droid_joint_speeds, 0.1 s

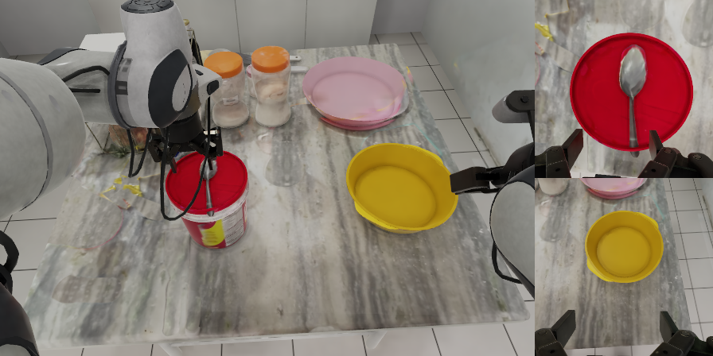R joints -6 -63 -7 -162 -2 126 -10, 351 -310 394, 48 -1 -88, 1 -100 2, 88. L joints 3 -12 -10 -132 -1 122 -14, 487 200 290, 5 2 -100, 14 -99 -1, 72. Camera -7 7 861, 63 5 -78, 3 -100 -4

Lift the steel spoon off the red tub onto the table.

[0.00, 0.00, 0.00, 0.00, 0.00, 0.00, 0.00, 0.00, -0.01, 0.08, 0.00, 0.05, -0.01, 0.00, -0.02, 0.19]
